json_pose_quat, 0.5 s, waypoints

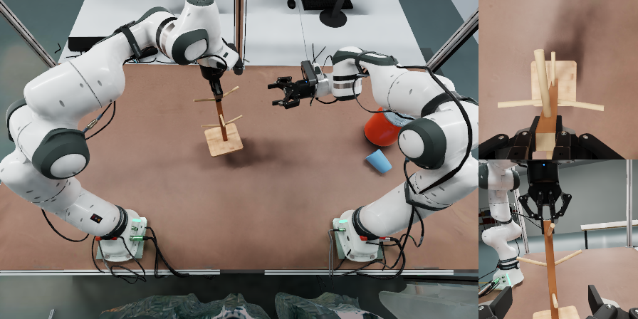R 459 -115 375, -15 98 -10, 99 14 -9, 89. L 413 92 420, -5 -7 -100, -95 -30 6, 23. Camera -188 19 1151, 42 -1 -91, 0 -100 1
{"right": {"position": [0.459, -0.115, 0.375], "rotation": [0.526, -0.511, -0.539, -0.413], "gripper": 0.089}, "left": {"position": [0.413, 0.092, 0.420], "rotation": [0.040, 0.805, -0.592, 0.000], "gripper": 0.023}}

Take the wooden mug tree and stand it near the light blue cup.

{"right": {"position": [0.463, -0.086, 0.378], "rotation": [0.539, -0.466, -0.551, -0.434]}, "left": {"position": [0.438, 0.056, 0.427], "rotation": [0.017, 0.774, -0.633, 0.002], "gripper": 0.000}}
